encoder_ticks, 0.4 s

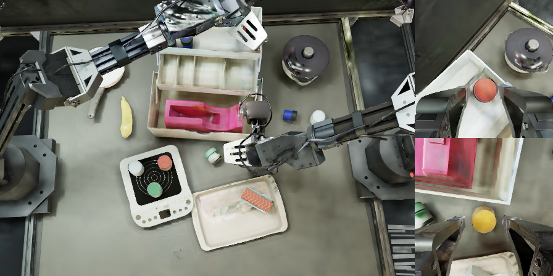R joints 4 12 30 -22 52 107, 30 -120 35, 27 0 -96, 3 -100 1, 48. L joints 23 42 -45 10 60 -14, 303 -122 171, 35 -44 -83, -79 -61 -1, 37. Camera -185 -2 943, 27 -1 -96, -4 -100 0
2091,2182,2384,1801,2640,3270,48,2310,2526,1538,2164,2730,1887,37

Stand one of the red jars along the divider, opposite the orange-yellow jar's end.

2091,2182,2388,1798,2635,3280,20,2301,2485,1526,2164,2777,1885,36
